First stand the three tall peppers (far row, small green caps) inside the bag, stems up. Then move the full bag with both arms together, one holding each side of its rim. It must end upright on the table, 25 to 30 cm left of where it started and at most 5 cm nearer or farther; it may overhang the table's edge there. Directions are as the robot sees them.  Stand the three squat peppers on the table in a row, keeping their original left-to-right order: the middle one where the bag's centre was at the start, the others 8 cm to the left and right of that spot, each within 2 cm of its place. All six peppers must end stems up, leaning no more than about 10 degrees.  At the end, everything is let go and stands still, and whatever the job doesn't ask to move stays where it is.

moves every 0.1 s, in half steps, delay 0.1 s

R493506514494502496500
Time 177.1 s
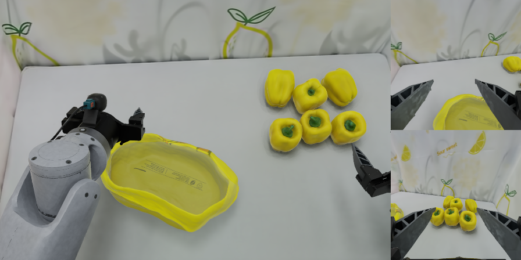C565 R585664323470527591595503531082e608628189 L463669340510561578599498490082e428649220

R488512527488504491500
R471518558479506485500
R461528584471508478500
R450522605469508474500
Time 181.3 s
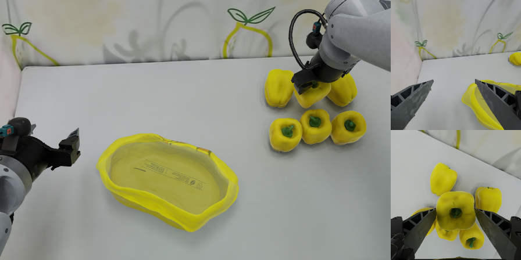C565 R567684363500599512588494546067e597582294 L436664326510561578599498490082e410623200

R395450442494420496490e462432506 Le492488502
R385458436494412498490e441426509 Le492488502
R385460436494408496490
R385460436496408496490
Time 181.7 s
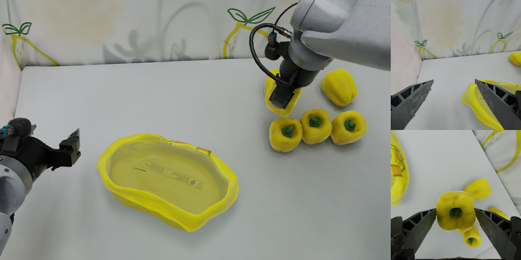C565 R547675351496600506548496588067e591570294 L436664326510562578599498489082e409622201

R383462433496408498490
R386464432496408500490
R385464434498408502490
R383464433498408504490e442484501
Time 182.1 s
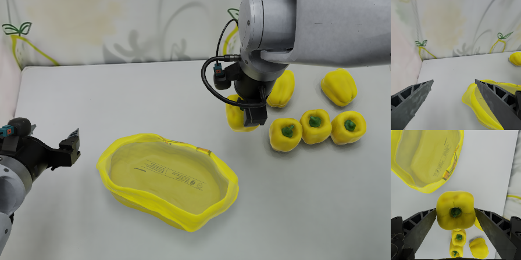C565 R524668337494600500484499599067e577561295 L436664326510561578599498489082e409622201

R381466433498410506490e444494503
R382470431498412508490
R391490436500418508490
R401506442500424508490
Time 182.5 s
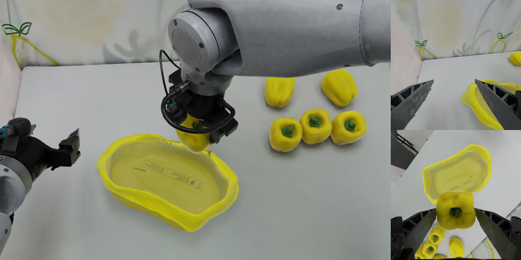C565 R501662324491599494427498568067e565559295 L436664326510561578599498490082e409622201

R430520456500446506490
R454526471500466504490e471532510
R479516487500484502490e491524510
R488508491
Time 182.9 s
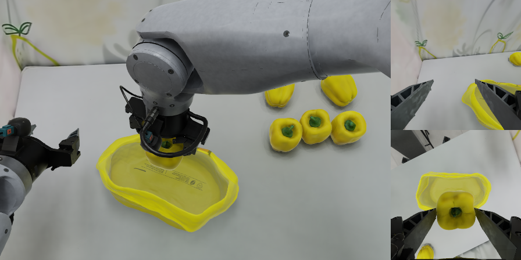C565 R488665317490599491408495540067e556562296 L436664326510561578599498490082e409622201

R498500498
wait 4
R500514500
R500530500
R502562498498502500490
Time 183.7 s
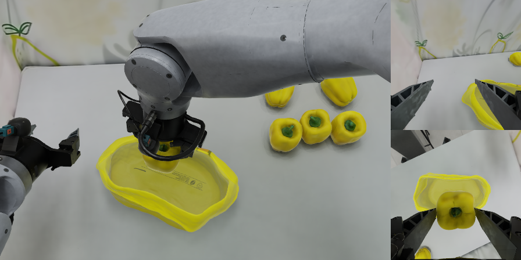C565 R487666316489599491408494539067e556564297 L436664326510561578599498490082e409622201

R504586498
R506604494
R502610494
R502596492e487576511
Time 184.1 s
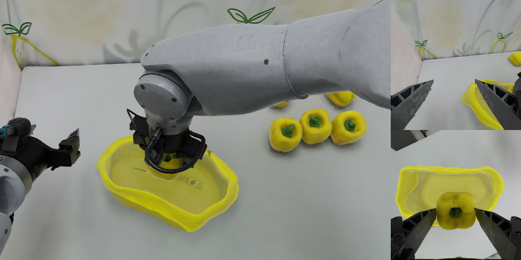C565 R488683317489599491408493540067e553573300 L436664326510561578599498490082e409622201

R501578490e494568508
R498550492
R498530496
R500512498500502500514
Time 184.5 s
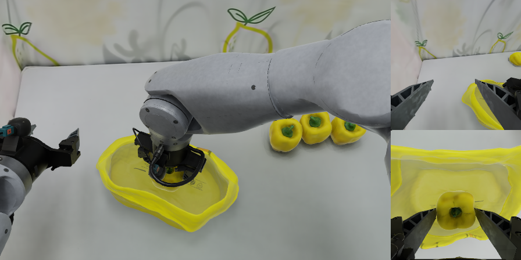C565 R488696316489599490408494539067e552584301 L436664326510561578599498490082e409622201

R500502498500502498509
R500482498500500498506
R500464500
R509440511
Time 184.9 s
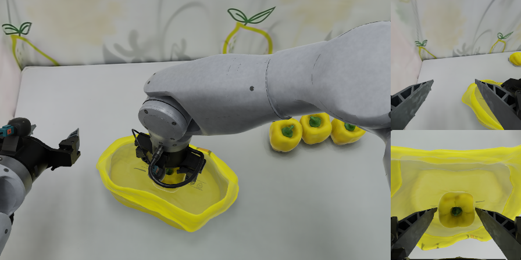C565 R488695316490599490408495540076e552583301 L436664326510561578599498490082e409622201

R523428521502498500500
R549442547508494500500
R573462562510490499500e562474501
R598486576510490497506e568492502
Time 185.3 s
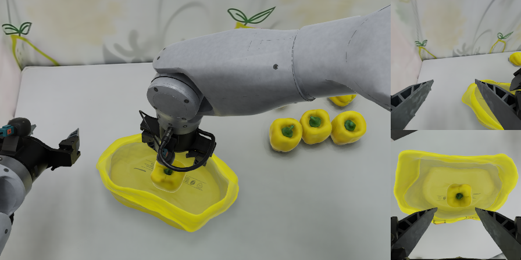C565 R495684321491599493407494536076e558575301 L436664326510561578599498490082e409622201

R602498580510490499506
R610506584510490497500
R609504586510490495500
R609504586512490495500
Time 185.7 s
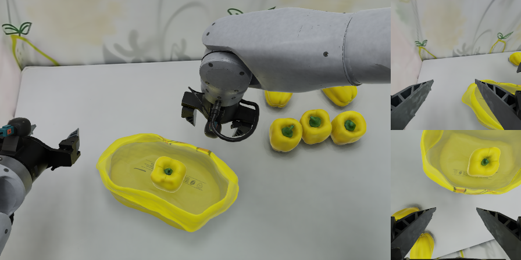C565 R515684337493600500404494526081e570574301 L436664326510561578599498490082e409622201

R607504586512490497500e552518497
R609504586510490495500e550524497
R608508582510490497500
R600508576510492497500
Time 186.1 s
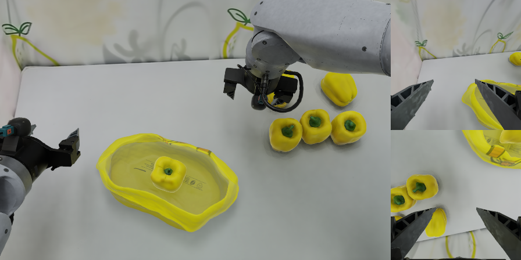C565 R536684355496600508401495515081e578577300 L436664326510561578599498490082e409622201

R596508569508492494500
R569506550504494496500
R548506533502498496500
R523504515
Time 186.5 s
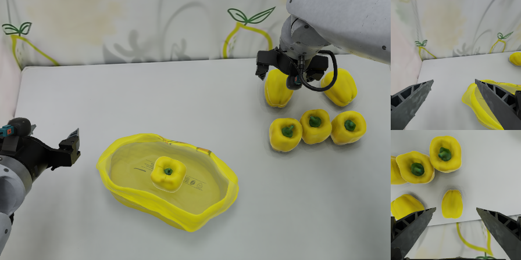C565 R551685367498599513400497509081e582580300 L436664326510561578599498490082e409622201

R508504504e508508498
Re508506498
hold
hold
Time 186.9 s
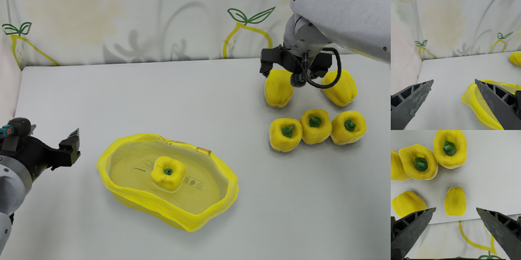C565 R554685369499599514400498509081e582582300 L436664326510561578599498490082e409622201

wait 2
R502514502
R502528504
R500554506 L512498503496498494500
R498574508 L524498505493494488500
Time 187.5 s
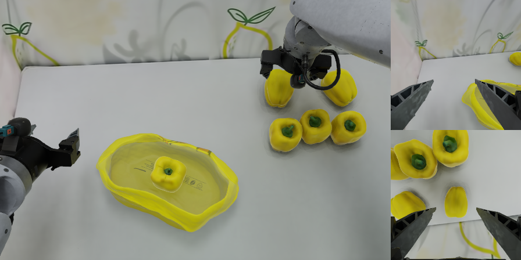C565 R554689370499599514400498509081e581585300 L437664326510562578599497490082e409622201

R498576504 L541492510489492479500
R496568502 L553488513486490471500
R498546502 L565482520484486467500e497524558
R498532500 L575482522480482463500e492516572
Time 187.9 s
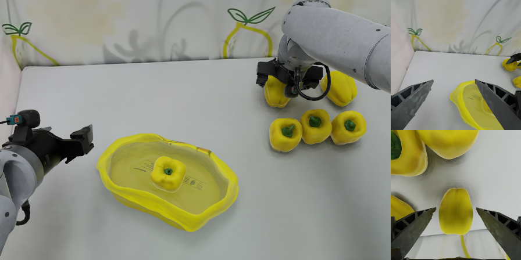C565 R554702372499599514400498509081e576595301 L445664327515568572598479500082e411628208

R498512500500500500461 L581484520476480463500
R498502498500500500461 L585482525474480461500
R498482498500500502475 L591480527472478458500
R500464500500498502482 L589478527472476460500
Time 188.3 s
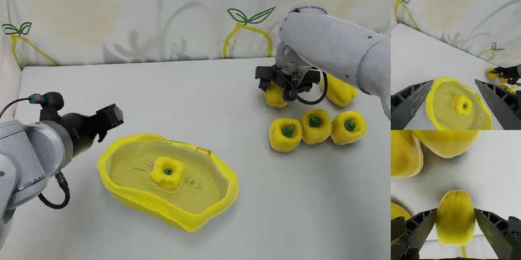C565 R554704371499599513400498509061e575597301 L461662330525576560586454522082e412634224

R498442498502486504482 L591478525470476462500
R493430490500472508482 L591480525468476462500e531510594
R491434479499454514490 L593480525468476464500e529500592
R489442473503440520490 L587484525466476468500
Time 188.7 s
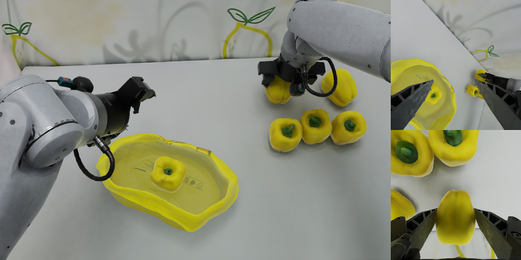C565 R553695369495599512400495498061e580590301 L477660334536580548567442547082e418639240

R488452463505434522490e563464477 L591482523464476468500
R488454461507434524490 L593482523462474468500e546496577
R484456463511436527490 L593482521462474470500e538484572
R486456463515434525490 L585484523461474474500
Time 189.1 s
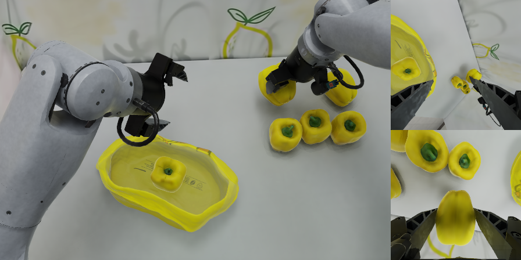C565 R549685362472596507418480446061e592581296 L497657338548582532538448577082e429640257

R488456461519434525490 L589484521459476474500
R486456463521436527490 L593484519457476474500
R488458463524440529490 L587484519459476478500e545476557
R486458463528440530490 L579486518461478482500e541474550
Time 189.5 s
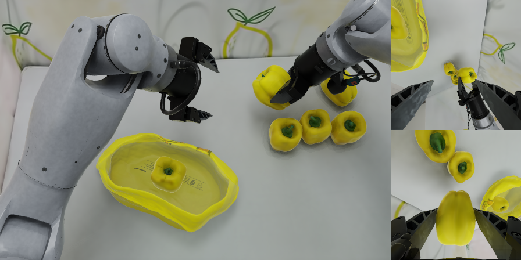C565 R545676354451587501459479411061e600576292 L514654341559579517513471595082e440638269

R488460463531446528490 L567488518467482486500
R488462467531452528490 L561490515469484486500
R493472476521466519490 L548490509477488489500
R497482486515480513490 L536492508482492493500e515482521
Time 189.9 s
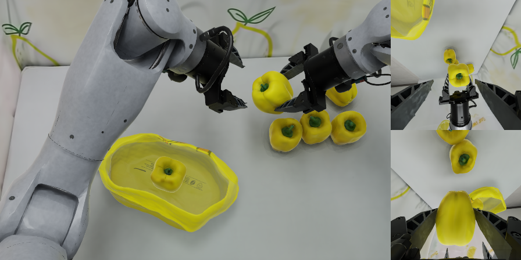C565 R542669347436577497498494400061e606576288 L527653344565576506498494600082e448635277

R494488496508490506490e515510491 L518494505492496498500e501484514
R498494498e510508495 L502500504
hold
hold
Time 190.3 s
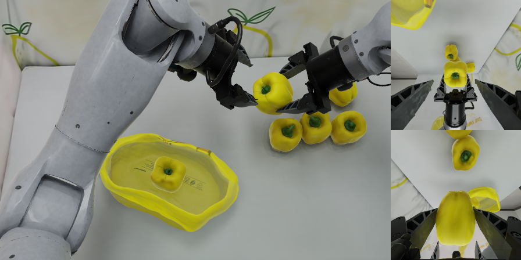C565 R542667346433574496505499400060e609577286 L530652345567574503495500600082e450633279

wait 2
L508506502
L516512503
L528526504
L534536502
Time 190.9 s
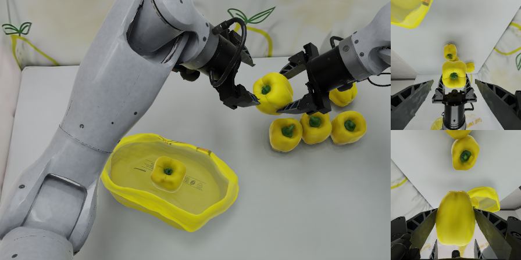C565 R542667345433574496505499400060e609577286 L532653346566575504495499600082e451633279

L534538498
L530534498
L522524499
L514518497
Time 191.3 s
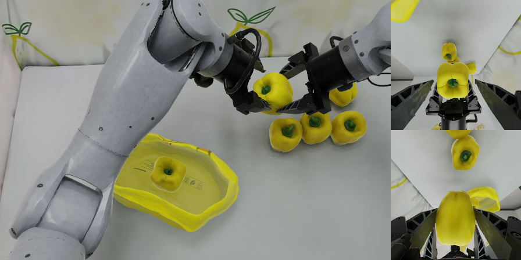C565 R542667345433574496505499400060e609577286 L538660346566575504495499600082e455635279

L506508498498500500460
L500502498498500500460
R500500500500500500522 L500500498500500500473
R500500500500500500522 L500500500500500500481
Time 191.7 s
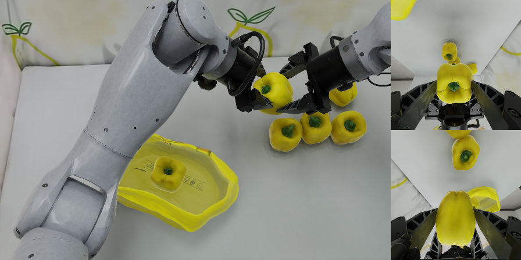C565 R542667345433574496505499400063e609577286 L539661346566575504495500600062e456635279

R512488501500500500516 L490492497500500500482
R524474501 L482484495500500502482
R549462511498506496500 L471480486504504508490
R567458516494512492500 L463480476505508512490
